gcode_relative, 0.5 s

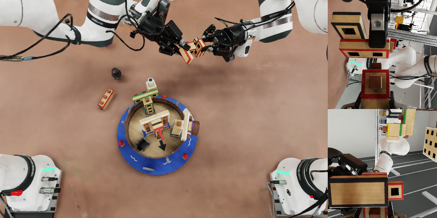R 440 -129 274, -45 87 22, -89 -45 -4, 31. L 404 -64 291, -55 -82 -14, 7 -21 97, 32. Camera 0 1 849, 32 1 -95, 1 -100 0

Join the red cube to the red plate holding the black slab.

T1 G91 G1 X-0.8 Y-0.3 Z1.9 A0.0 B0.2 C0.0 S0.0
T2 G91 G1 X3.5 Y-8.2 Z-1.2 A-0.4 B-0.3 C-0.2 S0.4
